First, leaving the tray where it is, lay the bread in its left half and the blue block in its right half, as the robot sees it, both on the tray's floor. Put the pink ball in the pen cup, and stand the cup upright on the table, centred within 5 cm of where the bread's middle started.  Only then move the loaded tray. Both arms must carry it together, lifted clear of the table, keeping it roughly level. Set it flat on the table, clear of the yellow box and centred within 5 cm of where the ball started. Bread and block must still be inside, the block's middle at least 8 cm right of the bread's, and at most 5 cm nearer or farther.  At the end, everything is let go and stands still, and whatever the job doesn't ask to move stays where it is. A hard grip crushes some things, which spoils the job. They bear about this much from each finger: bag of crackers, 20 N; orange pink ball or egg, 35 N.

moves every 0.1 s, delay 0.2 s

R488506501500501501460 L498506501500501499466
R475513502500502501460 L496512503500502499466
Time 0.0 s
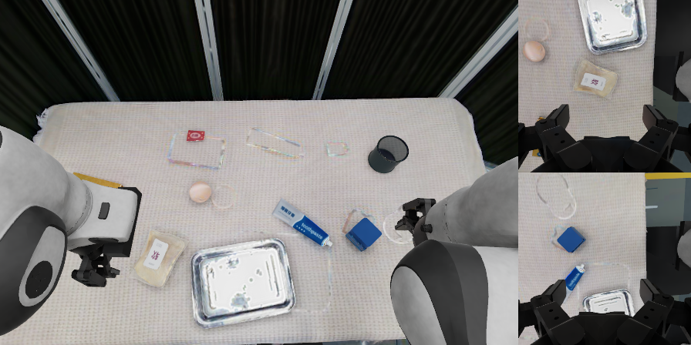C566 R565638273499600500495500400085e559554155 L441641277501600496498496400085e436553162

R466518503501502501460 L494518504500503498470
R467518503501502501460 L494518505500503498479
R470516503501502502460 L493516504500503498488
R470516503500502502463 L494515504500503498500
R469517503500502502473 L494515504
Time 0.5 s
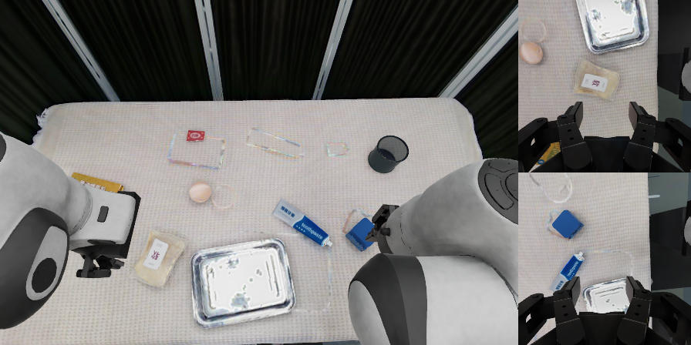C566 R552644274497600501491500400049e560554157 L439647278503600496494497400053e435552165

R470517503500502502483 L494516505500502499500
R470516503501502501492 L494516504500503498500
R469517503501502501500 L494516504500503498500
R468517503500502501500 L494515504500503498500
R468517503500502502500 L495516504500503498500
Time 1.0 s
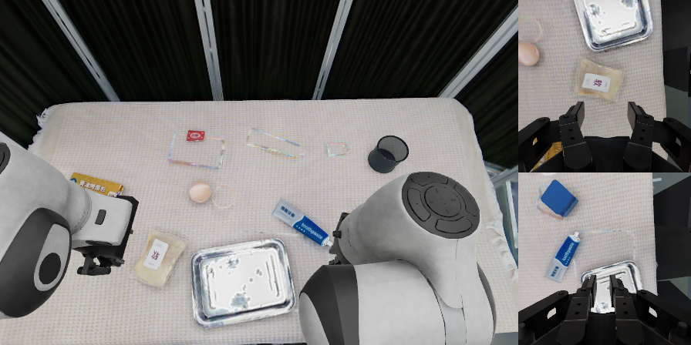C566 R537652274494600501488500401017e560551162 L435655280506600496489497401051e434550170

R469516503500502502500 L495516505500503498500
R469516503501502502500 L495516504500503498500
R469516503500502502500 L496515504500502498500
R469517503500502502500 L496516504500502498500
R469517503500502501500 L496516505500503498500
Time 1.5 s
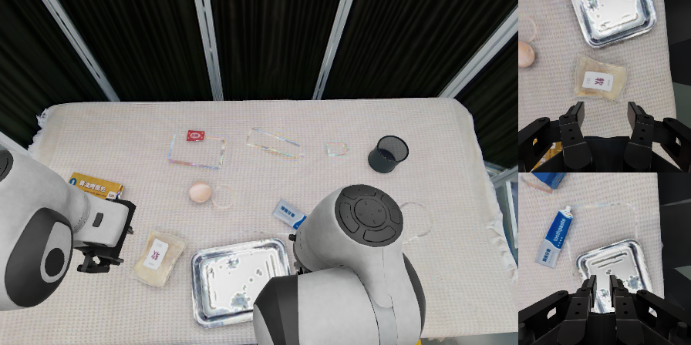C566 R521661275492600502484500401017e559548171 L432663282508600495484497401051e433548177

R468516503501502501500 L496516505500503498500
R467516503501502502500 L495515505500503497500
R468516503500502502500 L495515504500502497500
R470517503500502502500 L495516504500502498500
R469516503500502502500 L496516505500503498500
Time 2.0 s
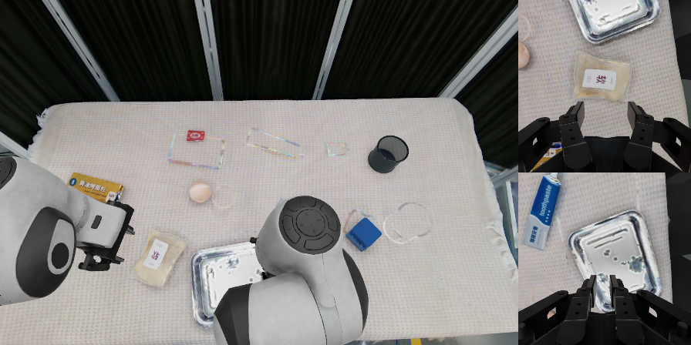C566 R505669275489599503480501402017e555546182 L430670283511599495479497402051e432546185

R469516503501502502500 L496516505500503498500
R469516502500502501500 L495515505500503498500
R468517503500502501500 L495515505500503498500
R468517504500502501500 L496516504499502498500
R468517504501502502500 L495516505500502498500
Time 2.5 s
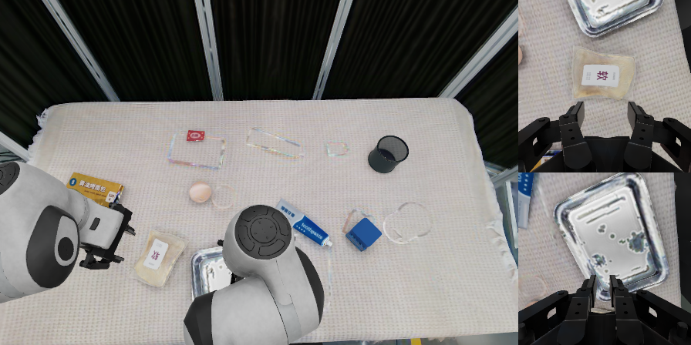C566 R490677276486599503477500403017e551546196 L427678285514599494474498403051e431546194

R470516503501502502500 L495515505500503498500
R470516503 L495515505500503498500
R469516503500502501500 L495516504500502498500
R468517503500503501500 L495516506500502498500
R469516503501502502500 L496516504500503498500
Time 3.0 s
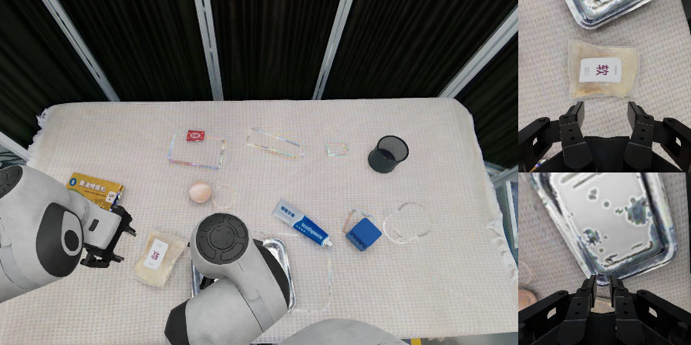C566 R474685277484599505473500404017e546549211 L424686286517598493470498405051e431546205

R472515503 L495514505500503498500
R476513503501502501500 L497512504
R481511503 L497509503500501498500
R489506502 L499505502
R491505501 L499505503
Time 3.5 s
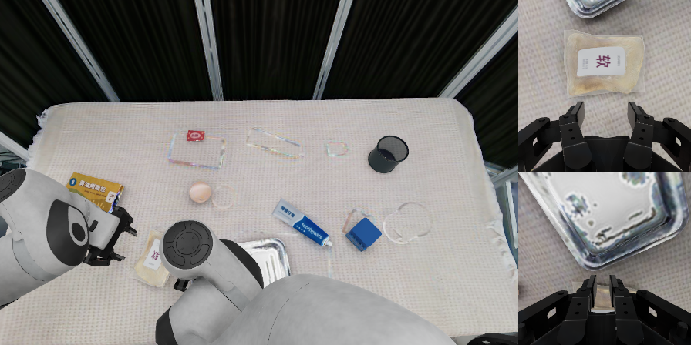C566 R460692277481598506470500405017e540555224 L422693288519598492466499406051e431547214

R491504501500501501500 L499505502500501500500
R489506500 L498506502
R491506501 L498505502500501499500
R493505502 L499503502
R492504501 L499503502
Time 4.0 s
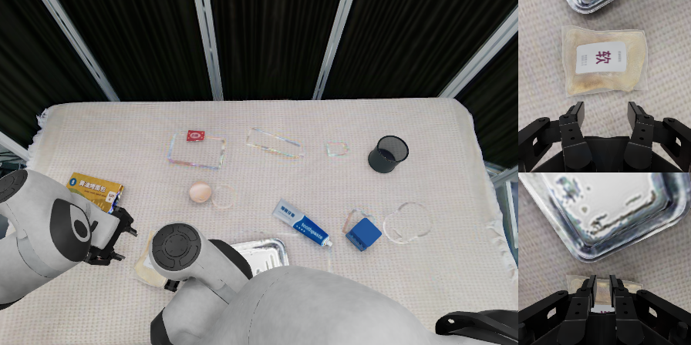C566 R456695277481598506469500405017e537557227 L421696288520598492465499406051e432548218

R493504500 L499504501
R494504501 L499504501
R496502501 L499503501
R498502501
hold
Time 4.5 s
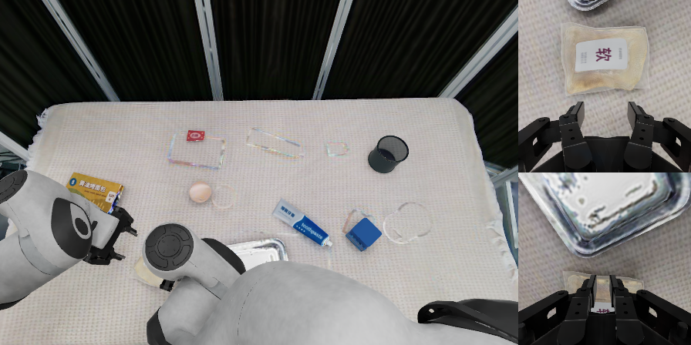C566 R453696278481598506469500405017e535559229 L420697289520598492464500407051e432549220

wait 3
R497515501 L501514500
R494528501 L501529500
R495534501 L501535500
R497527502 L502528502
R500513502 L502513503
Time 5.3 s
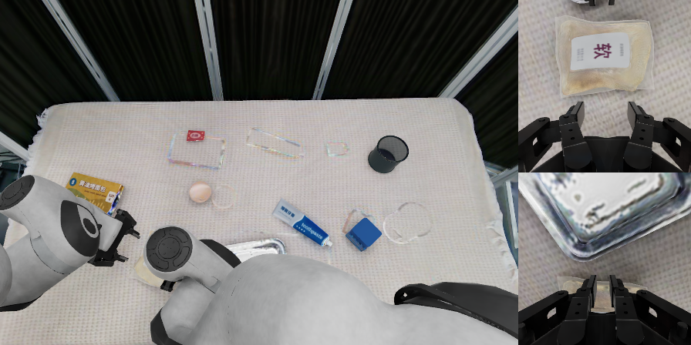C566 R451704278481598506469500405017e532562232 L420704288521597491464499407051e433551226

R500509500 L500509501
R497505500 L503505498
R496502503 L507502498
R494499503 L510499497
R494499502 L509499496
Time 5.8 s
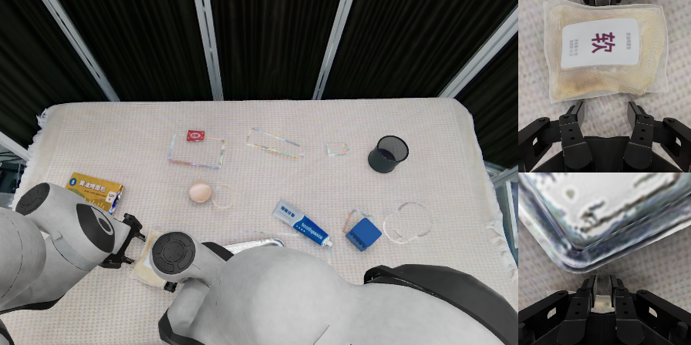C566 R451711278481598506469500405017e528567236 L421711289521597491464499407051e434555235

R494500502 L508499496
R493500503 L508499496
R494500503 L507500497
R494499502 L507500497
R494488502 L507489497
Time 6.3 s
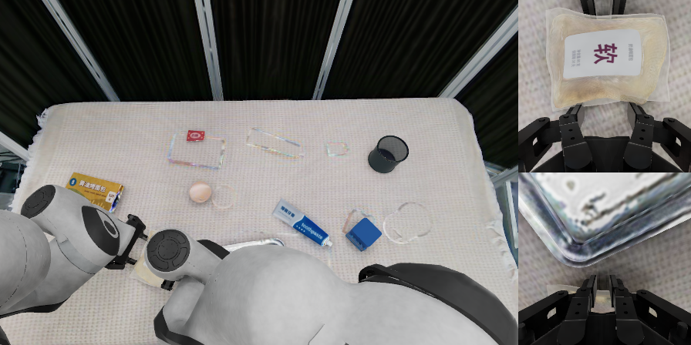C566 R449711279482598506469500405017e527567236 L423711288520598492464500407051e435554233

R495476502 L506477497
R495467501 L506468496
R496466500 L507469494
R495482500 L507485494
R496494501 L507496495
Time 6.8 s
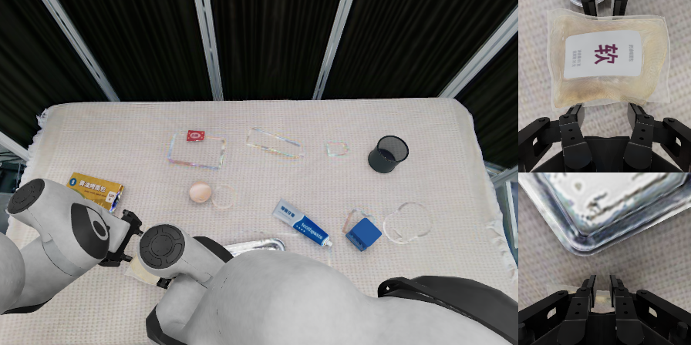C566 R449702279482598507468500405017e530563233 L423702289520598493465501406051e434551226

R495500501 L506502495
R494499502 L506501496
R494497502 L506500497
R494497502 L506500497
R495497502 L506500497
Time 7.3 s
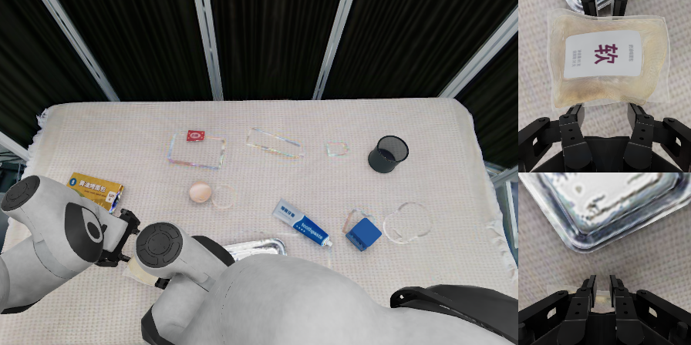C566 R449700279482598506468500405017e532561231 L423700288520598493465500406051e433549221

R495497502 L506500497
R505488499500497503500 L516490491498498499500
R515478497499494503500 L525481486497495499500
R525479494497492503500 L534482481496493499500
R526487492496491501500 L535491479495492500500
R524498492495490502500 L534502479494492500500
R524498494496490502500 L535501481495492500500
R524497494497491503500 L535500481496491500500
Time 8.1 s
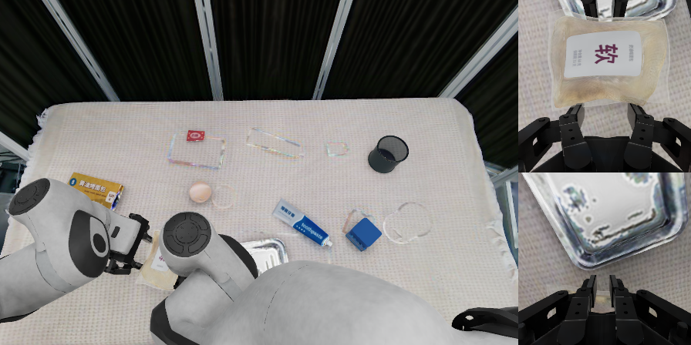C566 R461695276481598499480495402017e541556227 L434695283522597490476495403051e433547211

R523497492497491502500 L534501480496491500500
R523499492497491502500 L535502481496491500500
R522499493496491502500 L534502481495492500500
R522498493496491502500 L534501482496492500500
R522498493496490502500 L535501482496491500500
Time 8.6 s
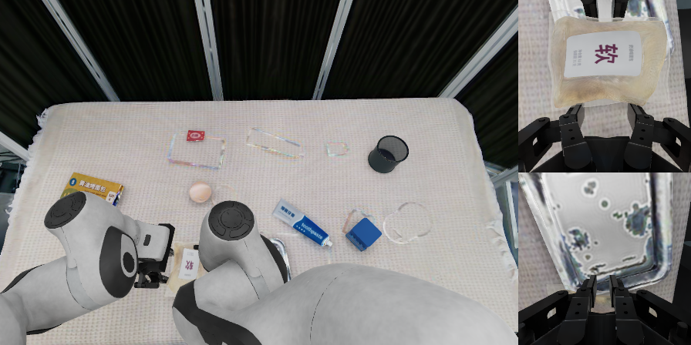C566 R477696273481597488497488401017e548553225 L449696275523596487493488401051e435546208

R522501493497490502500 L535504482496491500500
R520504493497491502500 L534506483496492500500
R508502496498495502500 L522504490498496500500
R504505497499496501500 L518507492498497500500
R502508497499496501500 L516510492498496500500
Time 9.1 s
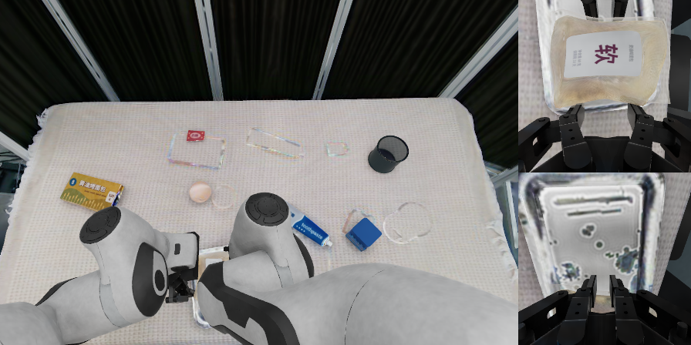C566 R491698270482596479513481403017e552552223 L464698267525595484508481402051e438546208

R506513496498496501500 L520513491498496500500
R501508499 L514507496
R495506501 L508505500
R493506500 L506506500
R494509499 L507510499
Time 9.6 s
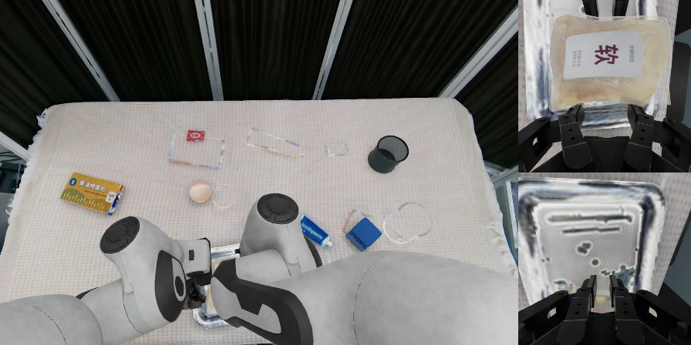C566 R495702269483596476518479404017e553553227 L468703265525595483514479403051e442547213

R494509500 L508508500
R494506501 L507506500
R493506500 L506505500
R494506500 L507506499
R494506500 L508505500
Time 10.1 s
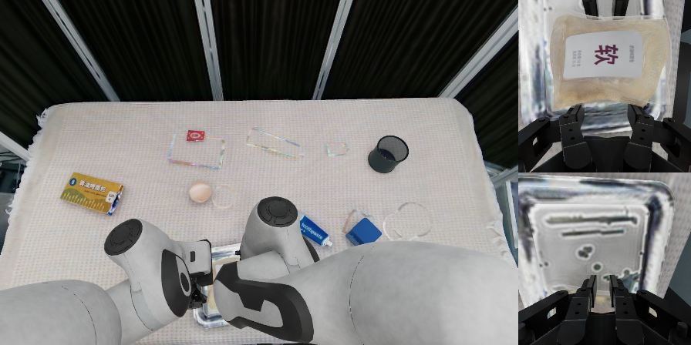C566 R495706269483596476518479404017e554555231 L468707264525595483514479403051e445549218

R494502500 L507502500
R493499500 L506499500
R493498500 L506498500
R493498500 L506498500
R493498500 L507498500
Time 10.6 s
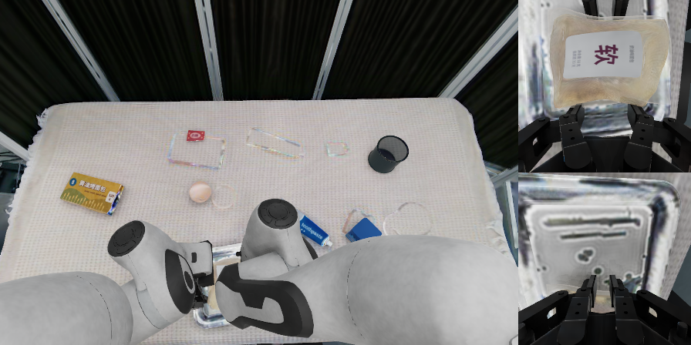C566 R496708269483596476518479404017e554557233 L469709264525595483514479403051e446549221

R493498500 L507498500
R493498500 L507498500
R494498500 L507498500
R498499500 L503498499
R502499501 L499498498
R505498501 L497497498
R508498501 L495497498
R507492500 L495492499
R503487499 L496488499
R501471499 L497476501
R501459498 L498468503
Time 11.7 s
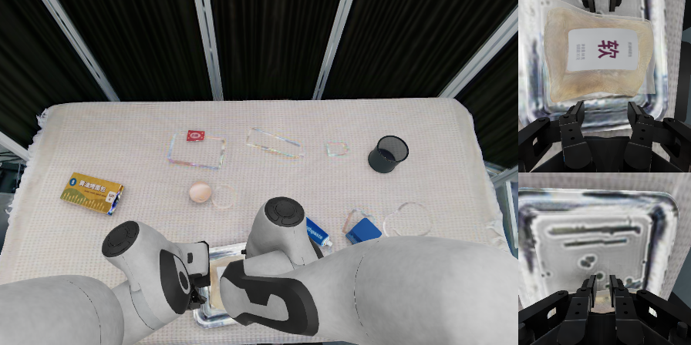C566 R498707270482596476518479404017e554555230 L467707264526595483513479403051e445549218

R511457500501499500500 L498472511500501501500
R518464502501497500500 L498482518500502501500
R515484501 L498496513
R518494505501497500540 L498499516501503502529
R524498508503495499540 L497499519502506503529
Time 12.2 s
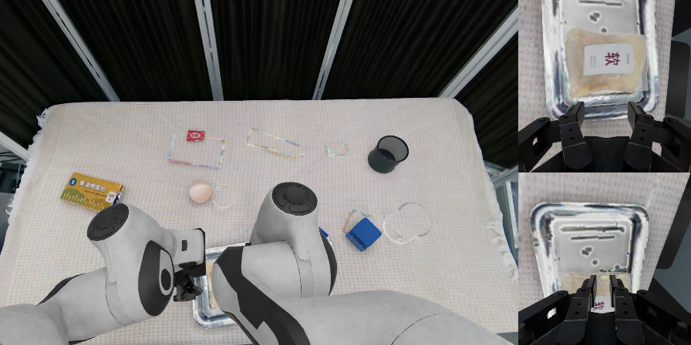C566 R502690271483596477520481404017e551548210 L466696269525595483512480403051e439546207

R535498511503494498540 L498499527503507503526
R535499509503493498540 L498501528502506503517
R531501509503493499540 L498501526503506503508
R532501509503494499538 L497501525503506503500
R533501510503494498529 L498500526503506502500
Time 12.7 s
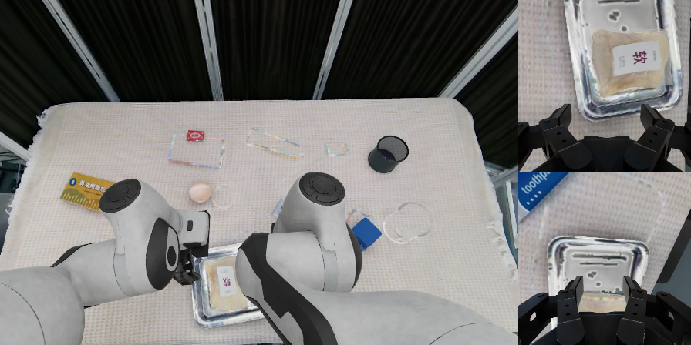C566 R515689276487597481529485405051e552547207 L465696281520597485503484401080e441547214

R533501510503494498520 L497501526502506503500
R532501510504493498511 L497501526503506503500
R533501509504493499500 L498501526503506503500
R533500509503494499500 L498501526503506503500
R533500509503494499500 L497501527502506503500
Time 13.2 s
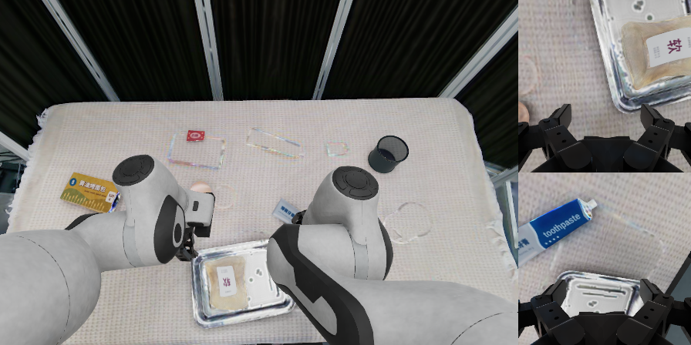C566 R531689282491599485539490409085e554547207 L464696294514598489492490401080e443550222

R532501510503494498500 L497501527502506503500
R531501510504494498500 L497500526503506503500
R531502509503493498500 L497500526503506503500
R532502510503493499500 L498501526503506503500
R532502510503494499500 L498501527502506503500
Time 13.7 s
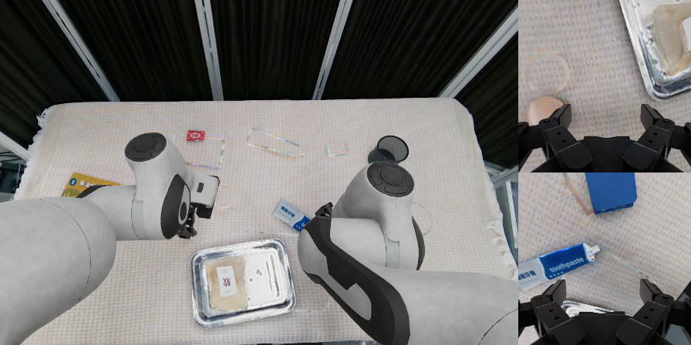C566 R548689288495599491549495413085e557547208 L463696308508599493482494402080e445553230

R532502511503494499500 L498501526503506503500
R519501506502496499500 L498500515502504502500
R516501505502497499500 L498500513501503502500
R515500506502496499500 L498500514501504502500
R521501506502496499500 L498499518502504502500
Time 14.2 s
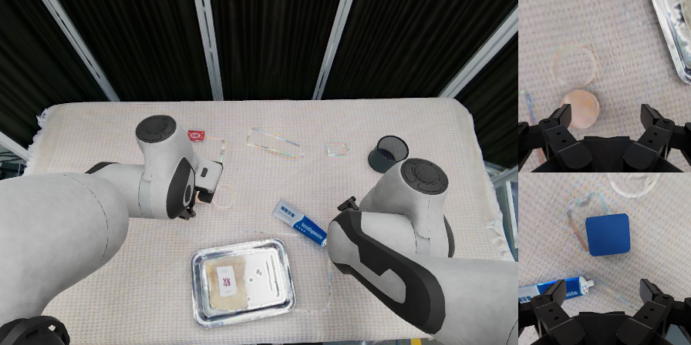C566 R561690293497600496557498418085e560547211 L462697319504600496473497404080e446556236

R513502503 L498500509
R508501503501498500500 L498500506501501501500
R507500502 L499500508501502501500
R510500503501498500500 L499500510
R510501502 L499501507501502501500
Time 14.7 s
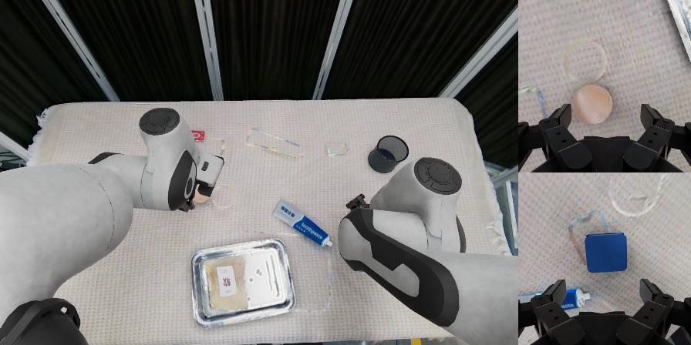C566 R568690296499600498561499421085e562548212 L462697324502600498468499405080e447557238

R508501503501498500500 L498500506
R507501502 L498499506501501501500
R507501502501498499500 L499500507501501501500
R506501502 L499500505500502501500
R504500501 L499500502
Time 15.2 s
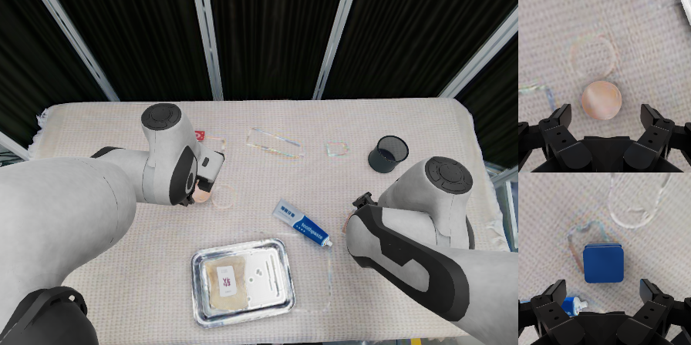C566 R572690297499600500563500422085e564548213 L461697328501600500466500406080e447559240

hold
hold
hold
hold
R500513500 L499509501501499501500
R501525501 L499519501
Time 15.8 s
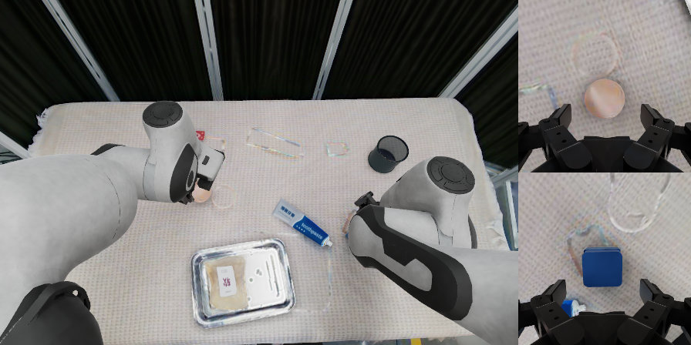C566 R573690298500600500564500423085e565548214 L461697329501600499465500406080e448559242

R501534502500499501500 L499525501
R502532503 L500522501
R502522503 L502513503
R500517502 L501509502
R500512501 L501508501
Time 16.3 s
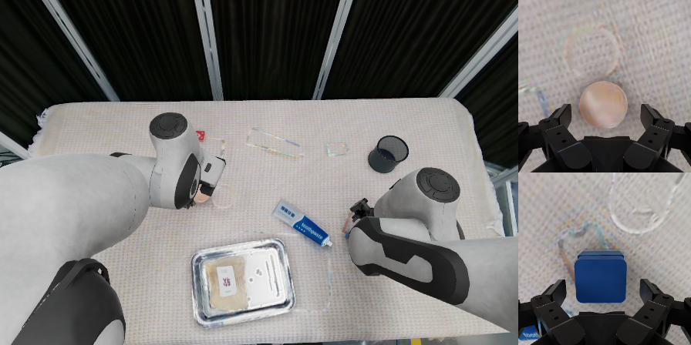C566 R574702298498600499565501424085e571552224 L460706329499600500465500406080e449563246

R500509502 L501507501
R500504502500500499460 L501503501500500500471
R500501501500500499460 L501501501500500500471
R500499501500500500461 L501500501500500500475
R501500500500500500470 L500500500500500500484
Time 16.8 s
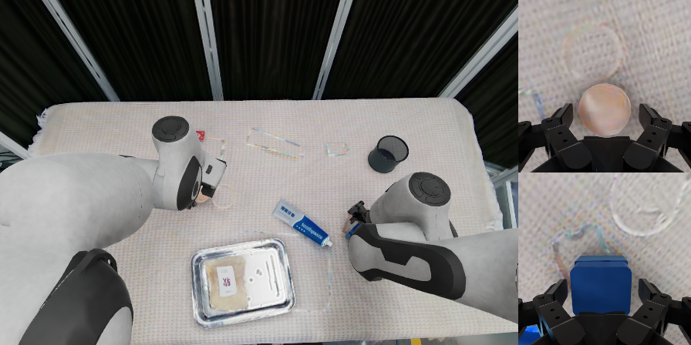C566 R574707298499600499565500424077e574555228 L460709329499600500465500406072e449565248

R500500500500500500480 L500501500500500500493
R500501500500500500486
R500500500500501500486
R500500500500501500486
R500489500 L500489500
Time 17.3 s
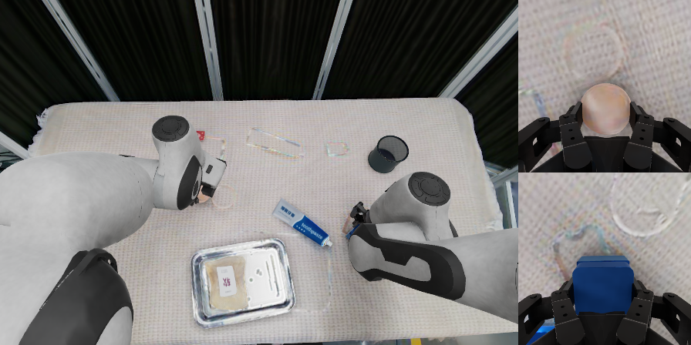C566 R574707298499600500565500424057e573554228 L460709329499600500465500406051e449564248

R500478500 L500478500
R500468500 L500468500
R499469498 L500468499
R499484498 L499484499
R500496498 L499496498
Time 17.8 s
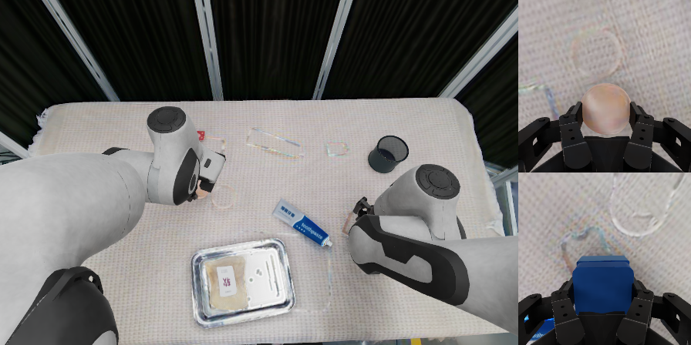C566 R574698299500600500564500423057e570551222 L461700330500600500465500406051e448561244

R501502499 L499502499
hold
L500498501
hold
hold
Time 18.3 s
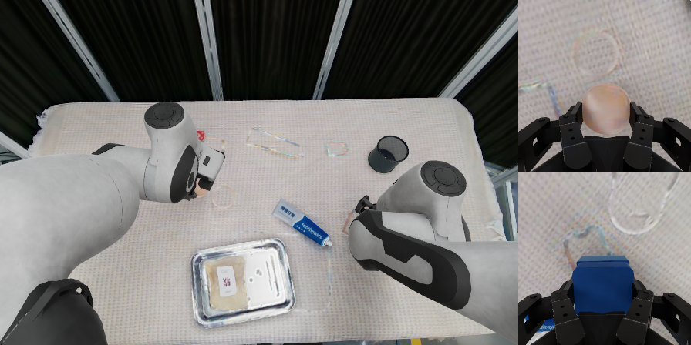C566 R574696298499600499564500423057e568550219 L461698329500600500465500406051e447559241

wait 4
R487499495 L493496493498500495500
R474498490 L487491486496500491500
R464497486500503500490 L481487482495500487500
R466497487500506500490 L483487483496501488500
R469498488500508500490 L488490483496501488500
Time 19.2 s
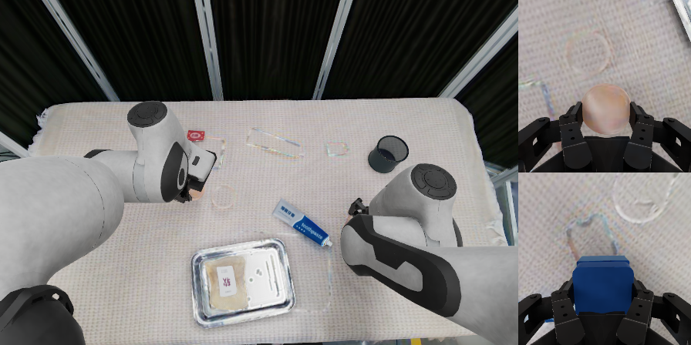C566 R567695296499600499564500423057e565549217 L457695326507600497466499406051e444557239

R468498488500509500490 L488491483496500488500
R467497487501510500490 L486489484496500488500
R467497487501510500490 L485488484496500488500
R468498488500510500490 L486488484496500488500
R468498488500509500490 L485489484496500488500
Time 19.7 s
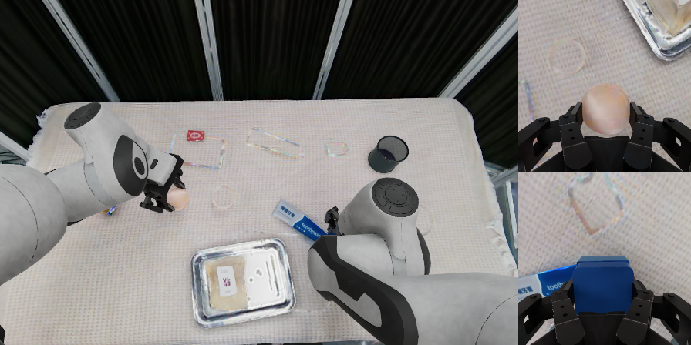C566 R551694289499600500551500414057e558548211 L449690317527596489465499406051e437554233

R468497488500509500490 L484489484496500488500
R469497487500509499490 L485489484496500488500
R468498487500509499490 L486488485496500489500
R468498488500510500490 L485488486496500489500
R468498487500510500490 L485488486496500489500
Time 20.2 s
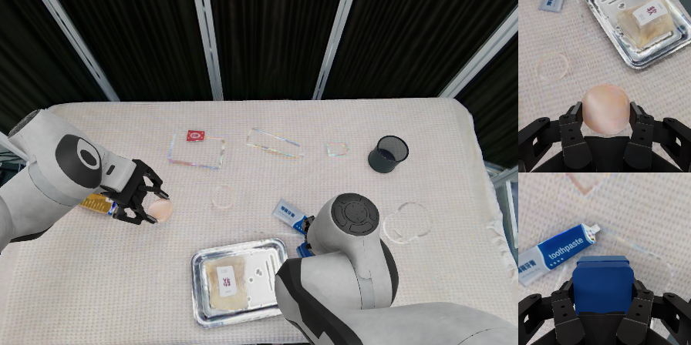C566 R534693283499600500536500407057e553547205 L441684307546587482466499406051e432552229

R469497487500509500490 L484488485496500488500
R468497487500509500490 L484489485496501488500
R468497488500510500490 L484489486496500488500
R468501488499506500490 L484489487496500488500
R468504488 L485489486496500488500
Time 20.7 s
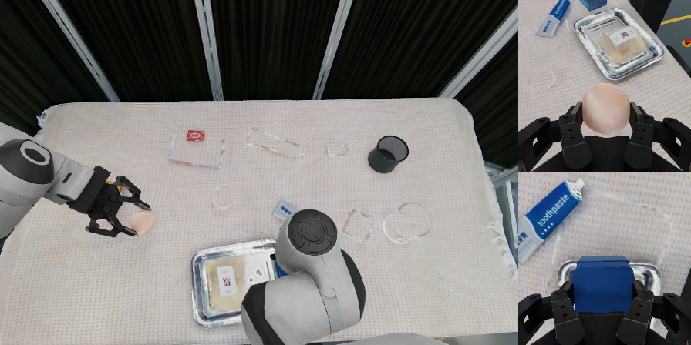C566 R518692276499600500519501402057e549547201 L433678298562575476465499406051e427552229

R482505493 L491493493498500493500
R490513497 L492495495499500494500
R493518499 L493494494498500494500
R489522497 L489493491497500492500
R493511499 L491496497499500495500
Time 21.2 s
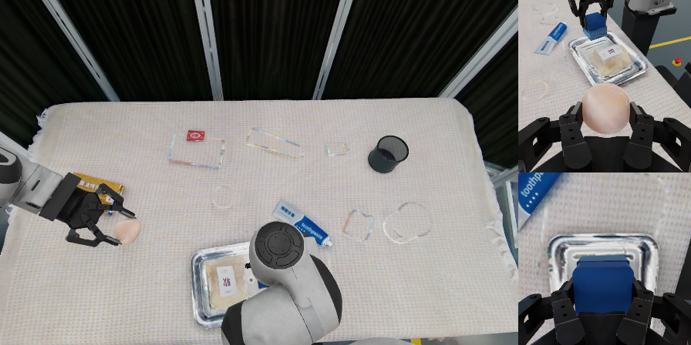C566 R508695271500600500516500401057e549547204 L427673292572563472465499406051e423554230

R499507501 L496497498499501497500
R500508501 L498497498499500497500
R499512500 L495497496499500496500
R499511501 L494498497500500497500
R499508501 L496498498500500497500
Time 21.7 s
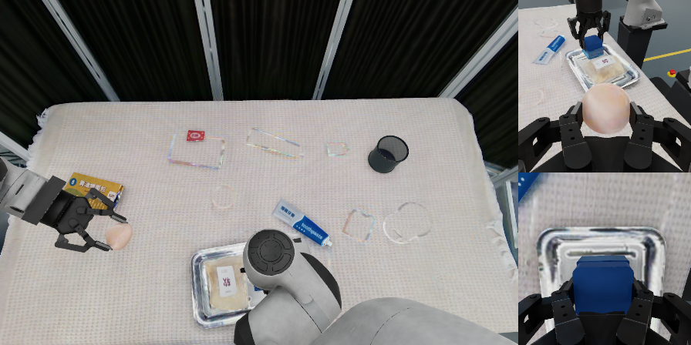C566 R506701271500600500516500401057e552549215 L424671289577556470465499406051e421555232

R499507500 L497497498499500497500
R498509499 L495498498499500497500
R499508500 L495498499
R499505501 L498499500
hold
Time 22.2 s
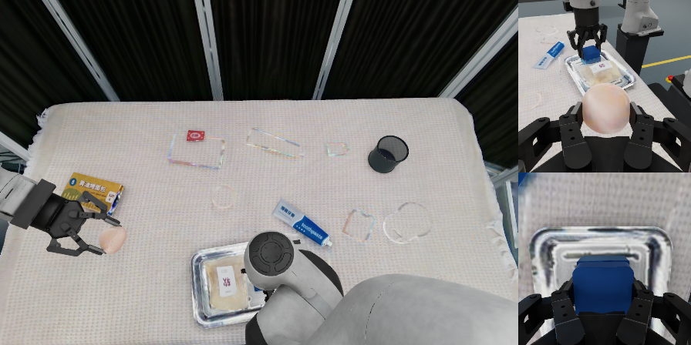C566 R506705271499600500516500401057e553551222 L422670287580553470465499406051e419556233

hold
hold
hold
R500501499500500500522
R500500499500500500522
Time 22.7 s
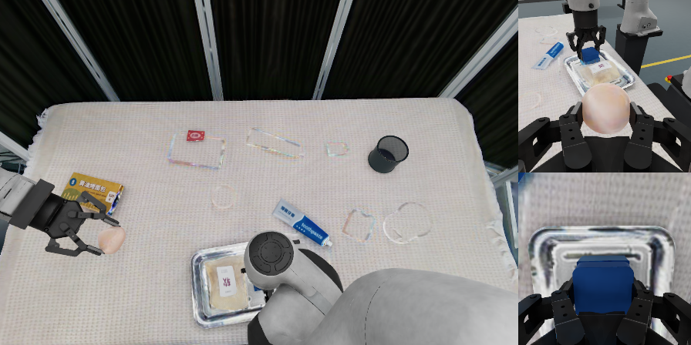C566 R506706271499600500516500401057e554552223 L422669287580552470465499406051e419556233

R500500500500500500521
R499500500500500500513
R500481500
R500462500
R510453505501500500500
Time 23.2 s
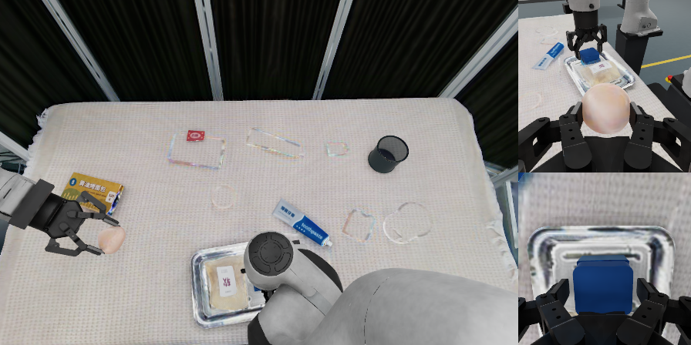C566 R506705271499600500516500401078e553551221 L422669287580552470465499406051e419556233

R514459507500500501500e478491432
R521477514499501505500
R526490519499502507500
R528498520500502508500
R526498520500502508500
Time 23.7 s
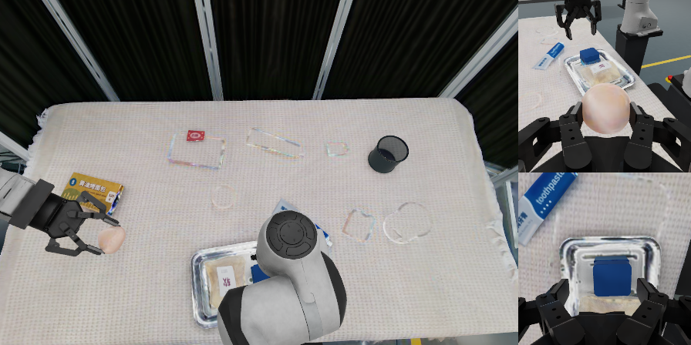C566 R512688276496600500514501401078e547547197 L422669287580552470465499406051e419556233

R525498520500502508460
R526499522500502508460
R526498521499502508460
R525498520499502508465
R524497521500502508475
